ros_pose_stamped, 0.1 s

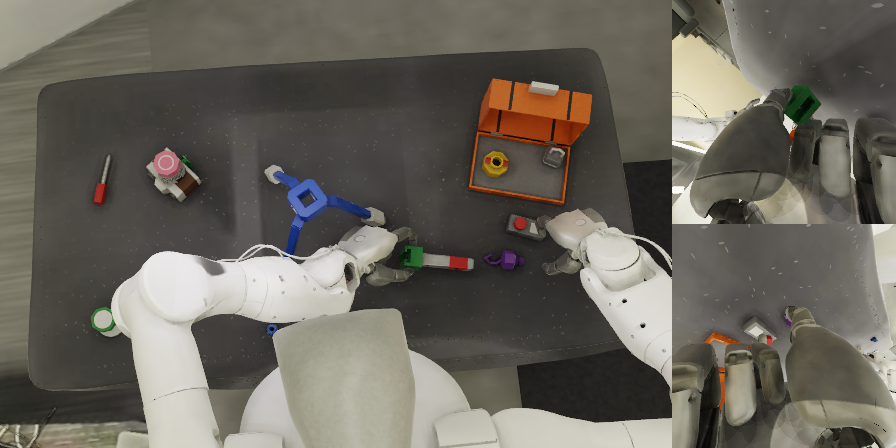R 352 -404 62, -11 6 -99, -99 10 11, 52, tips -53 -67 198, -50 -127 197, -23 -77 97, -4 -81 91, 15 -88 82. L 364 -141 50, -16 -60 -78, 98 -19 -5, 36, tips -46 75 198, -45 122 198, -21 75 100, -1 76 94, 18 83 84. Camera 75 26 1538, 24 -2 -97, -10 -100 0
right_pose: {position: {x: 0.3524, y: -0.4039, z: 0.0616}, orientation: {x: 0.666, y: -0.743, z: -0.060, w: 0.019}}
right_gripper: {position: 0.0518}
right_thumb: {thumb_x: -0.0530, thumb_y: -0.0667, thumb_z: 0.1984}
right_index: {index_x: -0.0498, index_y: -0.1271, index_z: 0.1974}
right_middle: {middle_x: -0.0231, middle_y: -0.0775, middle_z: 0.0969}
right_ring: {ring_x: -0.0036, ring_y: -0.0806, ring_z: 0.0908}
right_little: {little_x: 0.0154, little_y: -0.0876, little_z: 0.0819}
left_pose: {position: {x: 0.3638, y: -0.1414, z: 0.0497}, orientation: {x: 0.725, y: 0.606, z: -0.267, w: 0.191}}
left_gripper: {position: 0.0359}
left_thumb: {thumb_x: -0.0457, thumb_y: 0.0755, thumb_z: 0.1980}
left_index: {index_x: -0.0446, index_y: 0.1218, index_z: 0.1979}
left_middle: {middle_x: -0.0205, middle_y: 0.0753, middle_z: 0.1005}
left_ring: {ring_x: -0.0010, ring_y: 0.0760, ring_z: 0.0943}
left_little: {little_x: 0.0182, little_y: 0.0828, little_z: 0.0844}

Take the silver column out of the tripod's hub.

right_pose: {position: {x: 0.3526, y: -0.4040, z: 0.0619}, orientation: {x: 0.666, y: -0.743, z: -0.060, w: 0.019}}
right_gripper: {position: 0.0529}
right_thumb: {thumb_x: -0.0529, thumb_y: -0.0672, thumb_z: 0.1984}
right_index: {index_x: -0.0497, index_y: -0.1269, index_z: 0.1974}
left_pose: {position: {x: 0.3636, y: -0.1414, z: 0.0447}, orientation: {x: 0.725, y: 0.605, z: -0.267, w: 0.193}}
left_gripper: {position: 0.0232}
left_thumb: {thumb_x: -0.0459, thumb_y: 0.0749, thumb_z: 0.1981}
left_index: {index_x: -0.0445, index_y: 0.1215, index_z: 0.1978}
